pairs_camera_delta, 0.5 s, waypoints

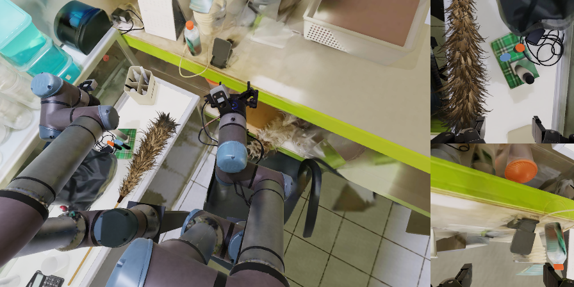R 64 -200 726, 7 -80 60, -100 -3 9, 87. L -443 -122 925, 15 15 98, -88 -43 20, 61. Camera 1077, -7 -29 -95

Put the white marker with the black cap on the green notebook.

done
